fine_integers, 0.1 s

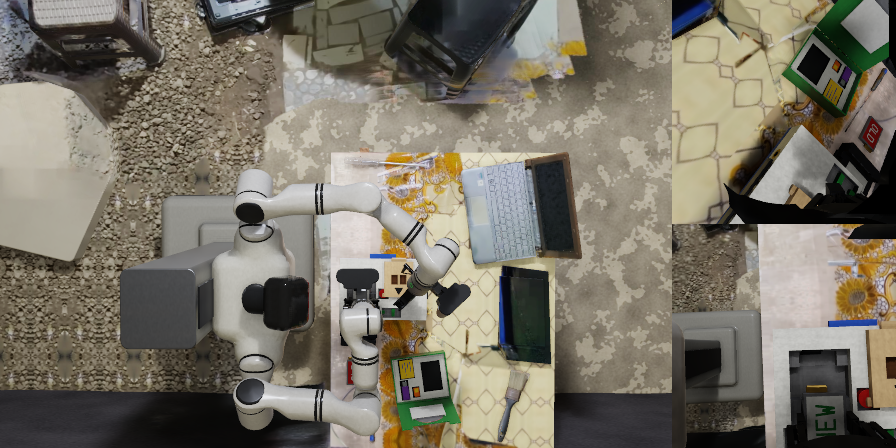R 250 -33 127, 0 0 -100, 100 0 0, 47. L 357 -41 122, -20 -45 -87, -70 -55 45, 0. Camera 201 215 1998, -1 -3 -100, 100 0 -1
25039,-3263,12740,-22249,-22173,-102,4743,35724,-4125,12160,23936,-10767,54,0

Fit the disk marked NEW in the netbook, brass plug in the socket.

25025,-2307,12649,-22255,-22198,-81,3324,35713,-4116,12144,23927,-10771,38,0
